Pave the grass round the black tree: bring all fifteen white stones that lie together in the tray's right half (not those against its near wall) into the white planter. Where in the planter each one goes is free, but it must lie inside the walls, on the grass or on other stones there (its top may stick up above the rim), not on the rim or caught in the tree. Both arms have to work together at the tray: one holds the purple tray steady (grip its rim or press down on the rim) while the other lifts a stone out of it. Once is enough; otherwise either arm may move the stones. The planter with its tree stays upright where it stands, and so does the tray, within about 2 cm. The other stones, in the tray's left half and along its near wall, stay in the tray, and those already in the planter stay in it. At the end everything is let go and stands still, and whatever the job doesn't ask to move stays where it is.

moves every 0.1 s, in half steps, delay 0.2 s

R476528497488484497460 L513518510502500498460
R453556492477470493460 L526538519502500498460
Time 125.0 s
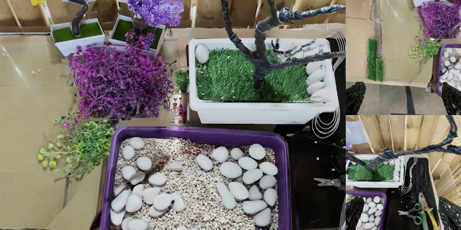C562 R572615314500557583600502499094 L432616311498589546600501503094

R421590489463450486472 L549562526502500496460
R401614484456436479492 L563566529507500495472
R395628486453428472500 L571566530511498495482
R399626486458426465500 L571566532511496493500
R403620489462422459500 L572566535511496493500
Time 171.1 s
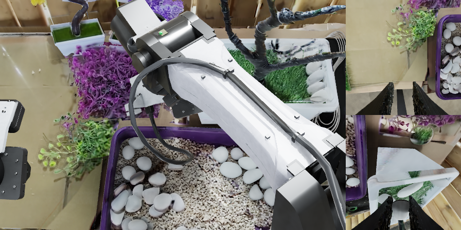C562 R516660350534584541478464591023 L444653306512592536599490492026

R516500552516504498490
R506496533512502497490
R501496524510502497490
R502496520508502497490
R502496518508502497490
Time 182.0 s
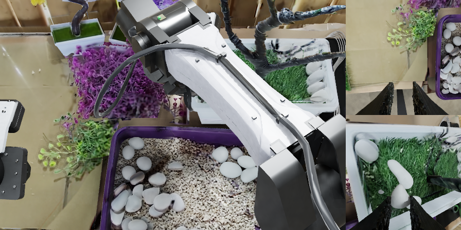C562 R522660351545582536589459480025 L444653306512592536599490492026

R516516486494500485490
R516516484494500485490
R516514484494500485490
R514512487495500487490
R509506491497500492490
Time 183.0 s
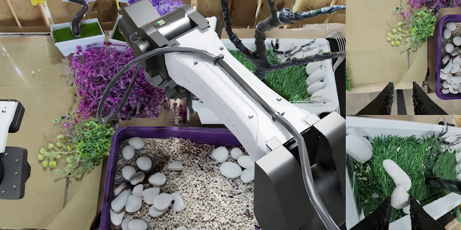C562 R524662351549580535587455481025 L444653306512592536599490492026

R501500494
hold
hold
hold
hold
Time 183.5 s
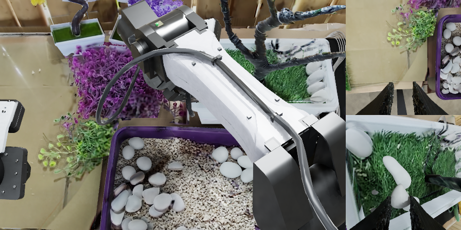C562 R523662350550580534587453482025 L444653306512592536599490492026

hold
R500498500500500502514
R500498500500500502509
R483482488502500504507
R469468476503498508500
R431460436507516527500
R397452401515534546500
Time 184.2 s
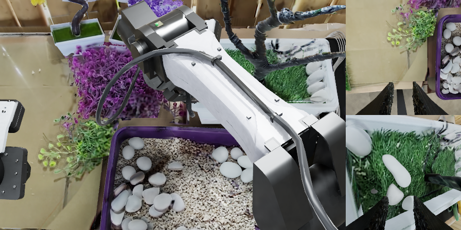C562 R523662349550580534586453482034 L444653306512592536599490492026

R407468382521564561505
R419494370522586573505
R458530378518600573500
R505542404515610562500
R531550437520616555500
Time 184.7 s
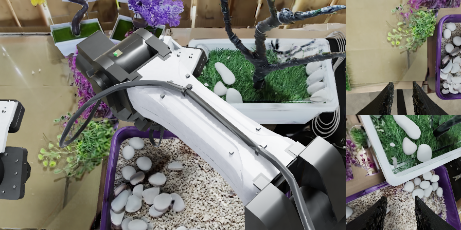C562 R510661332543585530586472457037 L444653306512592536599490492026

R537554462526618553500
R538560482523594543500
R533566494518570532500
R509538507515542526500
R488510515516524522500
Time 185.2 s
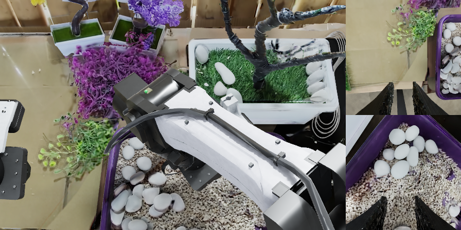C562 R521676316540591509547488413037 L444653306512592536599490492026

R478490518514512520500
R482486512510508517500
R485486508506506517500
R487486507506504515500
R491486505505504513500
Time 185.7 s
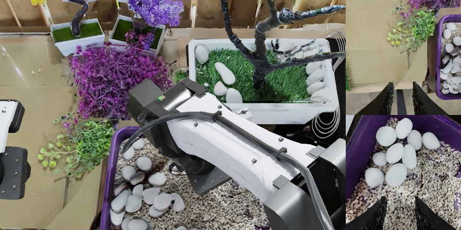C562 R522681317538592509537494407037 L444653306512592536599490492026

R496488504503502508500
R500494502
hold
hold
hold
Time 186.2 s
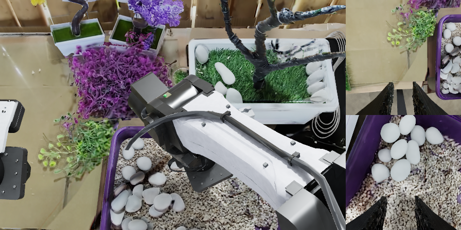C562 R521679317532594510535498406037 L444653306512592536599490492026

hold
R501532510504500500500
R502564518508500503500
R505570513504500502500
R505562509500498500500
R501542508
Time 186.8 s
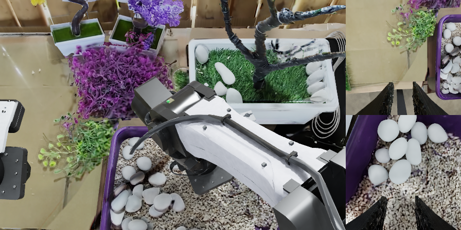C562 R522683317531594511534500406037 L444653306512592536599490492026

R502536500495496495500
R525532507493494493500
R546532517493492493500
R545530513493494493500
R528526505495496493500
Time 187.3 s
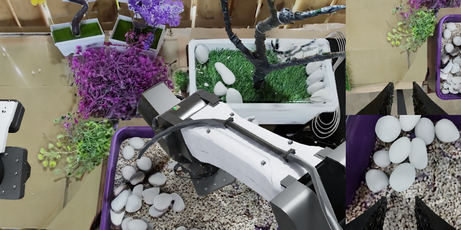C562 R523687319530595513533502406037 L444653306512592536599490492026

R506518501496494496500
R498516498496492496500
R498514498496492496500
R498514498495492495500
R498514498495492495500
